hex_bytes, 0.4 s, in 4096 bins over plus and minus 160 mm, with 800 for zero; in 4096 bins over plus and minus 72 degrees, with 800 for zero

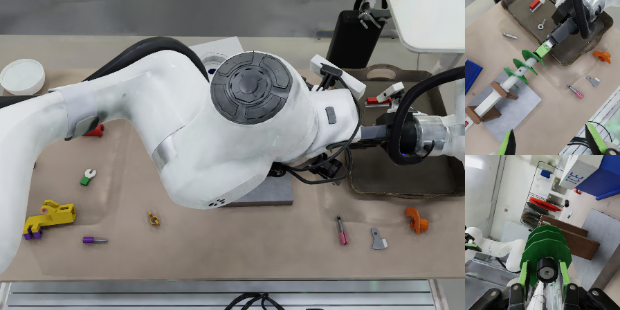R 231 706 458, -100 0 -5, -2 93 36, 39. L 128 567 328, 32 90 31, 78 -6 -62, 85. Camera 858, 1 86 51, 100 -2 0

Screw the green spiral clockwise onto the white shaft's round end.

8037FD7FC7FE806800FFF800800800800800800003
